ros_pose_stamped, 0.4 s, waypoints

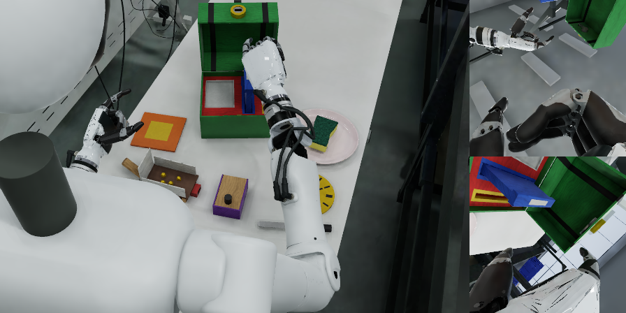R 614 -147 223, 91 0 -42, 32 64 70, 95, tips 10 75 188, 11 192 199, -6 116 148, -24 121 145, -43 126 152. L 464 119 162, 44 -69 57, 84 55 3, 96, tips 34 76 185, 36 194 196, 43 120 148, 60 122 142, 74 130 132. Camera -249 -266 938, 62 13 -77, 21 -98 0
right_pose: {position: {x: 0.6139, y: -0.1472, z: 0.2234}, orientation: {x: 0.360, y: 0.761, z: 0.230, w: 0.489}}
right_gripper: {position: 0.0950}
right_thumb: {thumb_x: 0.0099, thumb_y: 0.0752, thumb_z: 0.1876}
right_index: {index_x: 0.0112, index_y: 0.1916, index_z: 0.1991}
right_middle: {middle_x: -0.0064, middle_y: 0.1162, middle_z: 0.1482}
right_ring: {ring_x: -0.0239, ring_y: 0.1209, ring_z: 0.1451}
right_little: {little_x: -0.0425, little_y: 0.1257, little_z: 0.1515}
left_pose: {position: {x: 0.4639, y: 0.1187, z: 0.1618}, orientation: {x: 0.231, y: 0.400, z: -0.416, w: 0.783}}
left_gripper: {position: 0.0960}
left_thumb: {thumb_x: 0.0342, thumb_y: 0.0756, thumb_z: 0.1849}
left_index: {index_x: 0.0365, index_y: 0.1935, index_z: 0.1963}
left_middle: {middle_x: 0.0430, middle_y: 0.1200, middle_z: 0.1484}
left_ring: {ring_x: 0.0602, ring_y: 0.1216, ring_z: 0.1421}
left_little: {little_x: 0.0744, little_y: 0.1301, little_z: 0.1317}

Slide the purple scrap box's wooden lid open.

right_pose: {position: {x: 0.4844, y: -0.1555, z: 0.1274}, orientation: {x: 0.188, y: 0.793, z: 0.168, w: 0.555}}
